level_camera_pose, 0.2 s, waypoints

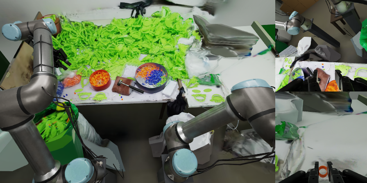R 777 951 540, -5 64 76, 100 0 7, 20. L -444 706 641, 68 67 -31, -73 66 -17, 40. Camera 1037, -2 84 54, 100 2 0
R694738385495564576600500507020 L389677410568567469427566483040

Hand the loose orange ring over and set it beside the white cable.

R695738385495564577600500507000 L389677410568567469427566483039
